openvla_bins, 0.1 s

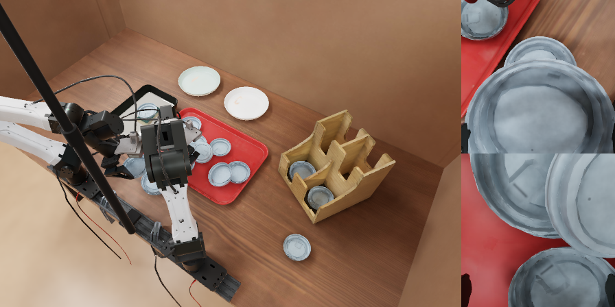R -175 10 1138, 5 32 95, 81 55 -23, 91. L -310 37 1006, 49 52 70, -4 81 -58, 88. Camera 965, 0 -58 -81

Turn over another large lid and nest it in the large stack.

128 128 128 128 128 128 229 128 128 128 128 128 128 225
